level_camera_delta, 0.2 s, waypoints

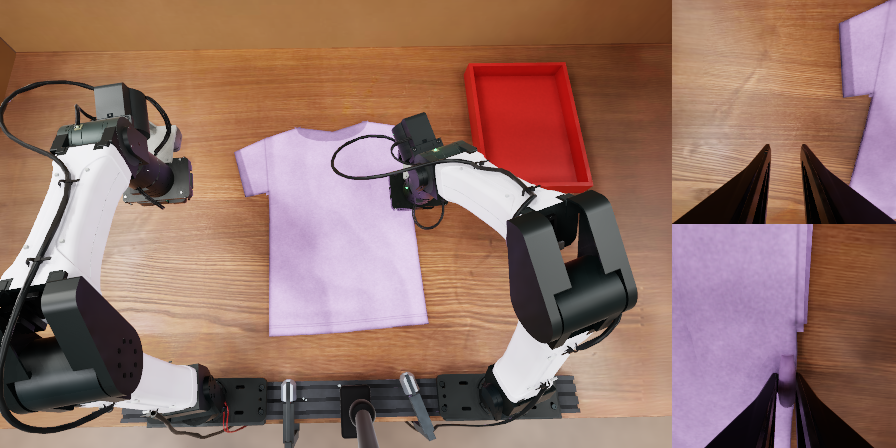R 149 773 310, -1 98 20, 100 0 8, 11. L -281 669 279, -2 99 17, 100 0 9, 27. Camera 791, 0 95 31, 100 0 0

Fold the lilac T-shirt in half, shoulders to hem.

R500490500499500500489 L500500500500501501501
